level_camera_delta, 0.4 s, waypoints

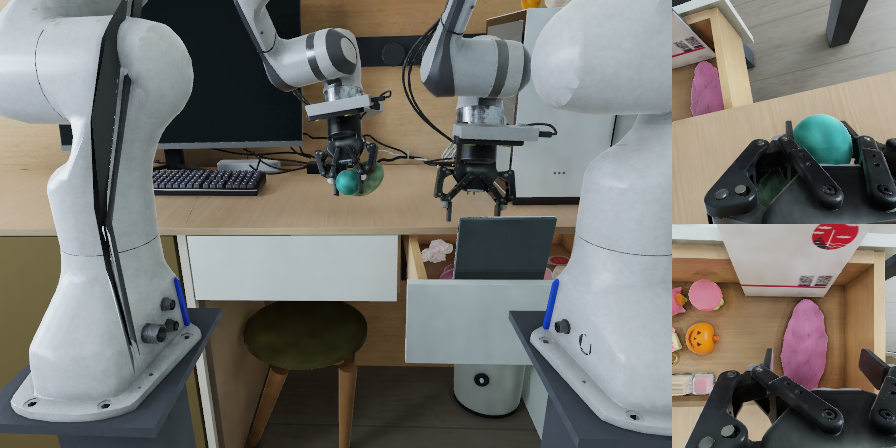R 253 318 862, -8 94 -34, -100 -6 7, 88. L 19 283 994, 3 90 -43, -95 16 26, 51. Camera 348, -1 34 94, 100 3 0

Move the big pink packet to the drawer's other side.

R489549486500503500500 L497501502502502503461
